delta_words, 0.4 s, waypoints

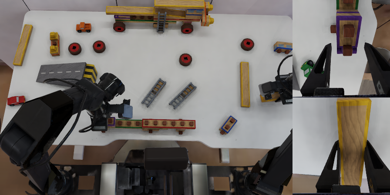R 501 912 313, 0 100 -2, -9 2 100, 31. L -145 854 207, -2 100 -1, 1 -1 -100, 48. Camera 954, 0 95 32, 100 0 0

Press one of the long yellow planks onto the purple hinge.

R left 33 up 16 near 8 tipaway 1 cw 11 close 31 L left 23 up 22 away 22 tipaway 1 ccw 18 tipright 2 open 6
